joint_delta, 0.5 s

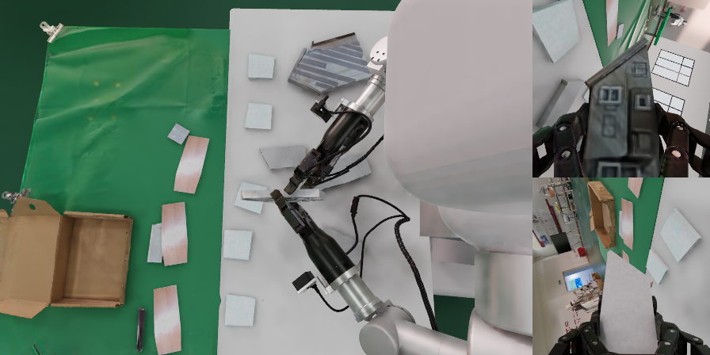R joints -8 26 -98 90 131 -48 64, 219 -12 169, 55 79 -27, -42 -2 -91, 71. L joints 6 -20 98 -91 54 -42 115, 250 -5 154, 62 -74 -27, 42 1 91, 72. Camera 279 105 990, 2 -18 -98, -100 -9 0

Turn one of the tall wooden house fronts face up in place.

R504501499496499494500534 L499500500500500501499484
